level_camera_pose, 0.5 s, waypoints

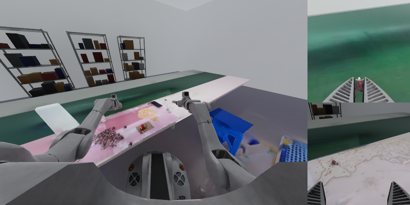R 253 442 750, 0 43 90, 100 -1 0, 119. L -383 519 784, -20 58 79, 97 1 24, 15. Base. Camera 549, 0 52 86, 100 0 0
R563610437500543590600499500119 L404630446480558579597501524015 B500500500

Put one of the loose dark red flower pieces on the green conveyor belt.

L402633452479557579597500525000
